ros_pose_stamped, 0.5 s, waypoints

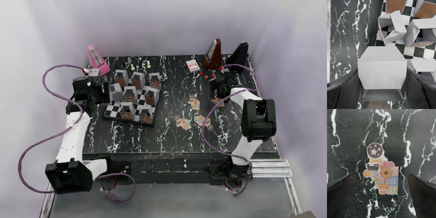R 432 -299 51, 62 3 -78, 5 -100 0, 87. L 336 331 214, 80 2 -60, 0 -100 -3, 62. Camera -157 -3 956, 48 3 -88, 0 -100 -3
right_pose: {position: {x: 0.4324, y: -0.2993, z: 0.0508}, orientation: {x: -0.944, y: -0.022, z: -0.330, w: 0.008}}
right_gripper: {position: 0.0873}
left_pose: {position: {x: 0.3364, y: 0.3309, z: 0.2135}, orientation: {x: -0.894, y: 0.007, z: -0.447, w: 0.015}}
left_gripper: {position: 0.0618}

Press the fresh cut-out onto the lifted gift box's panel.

right_pose: {position: {x: 0.4331, y: -0.2994, z: 0.0510}, orientation: {x: -0.944, y: -0.022, z: -0.330, w: 0.008}}
right_gripper: {position: 0.0882}
left_pose: {position: {x: 0.3424, y: 0.3349, z: 0.2035}, orientation: {x: -0.899, y: 0.006, z: -0.437, w: 0.019}}
left_gripper: {position: 0.0583}
